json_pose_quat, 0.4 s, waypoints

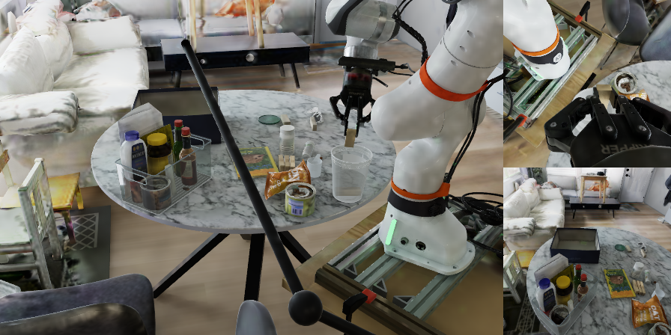R 216 -43 216, -30 49 -82, 82 57 4, 25. Camera -421 947 751, 62 -61 -49, -70 -71 -1
{"arm": {"position": [0.216, -0.043, 0.216], "rotation": [0.254, -0.436, -0.850, -0.155], "gripper": 0.025}}

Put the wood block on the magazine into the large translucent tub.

{"arm": {"position": [0.211, -0.059, 0.211], "rotation": [0.265, -0.442, -0.846, -0.139], "gripper": 0.013}}
